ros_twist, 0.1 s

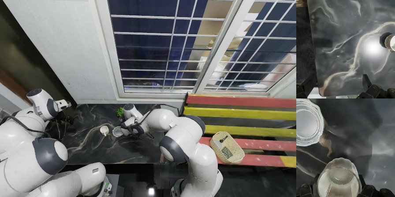R 408 108 69, -2 -2 -100, 74 -68 0, 71. L 357 588 246, 0 -1 -100, 1 -100 1, 87. Camera -47 -20 1081, 64 0 -77, 4 -100 3

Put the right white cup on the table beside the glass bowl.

right_twist: {linear: {x: -0.001, y: 0.014, z: -0.028}, angular: {x: -0.03, y: -0.03, z: 0.04}}
right_gripper: {position: 0.030}
left_twist: {linear: {x: 0.000, y: 0.000, z: 0.000}, angular: {x: 0.00, y: 0.00, z: 0.00}}
left_gripper: {position: 0.088}
